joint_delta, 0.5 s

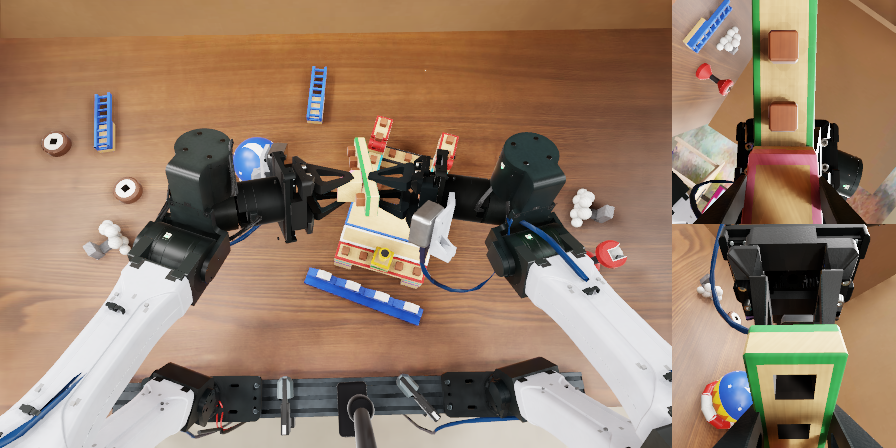R joints 14 73 38 20 -64 -69, 278 -27 265, 21 97 -12, 57 -2 82, 31. L joints -20 71 44 3 53 -103, 274 12 269, 25 -94 -22, 57 -5 82, 31. Camera 61 29 780, 30 -1 -95, -2 -100 0

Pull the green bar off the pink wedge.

R470492488506499507469 L502467529405429529469
